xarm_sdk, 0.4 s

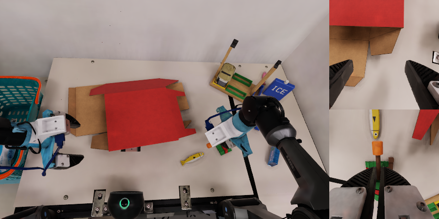R 220 -277 85, 3 1 -100, 93 37 3, 7. L 221 200 89, 16 -59 -79, -98 -19 -5, 91. Camera 2 -1 711, 47 -12 -88, -5 -99 10
right.set_servo_cartesian([219.7, -277.4, 85.3, 178.2, 0.4, 111.7])
right.set_gripper_position(65)
left.set_servo_cartesian([220.6, 199.6, 89.2, -176.6, -37.4, -80.9])
left.set_gripper_position(841)

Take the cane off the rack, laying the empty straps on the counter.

right.set_servo_cartesian([236.4, -267.8, 144.3, 162.1, -0.3, 107.9])
right.set_gripper_position(0)
left.set_servo_cartesian([220.3, 199.7, 89.0, -176.6, -37.3, -80.9])
left.set_gripper_position(848)
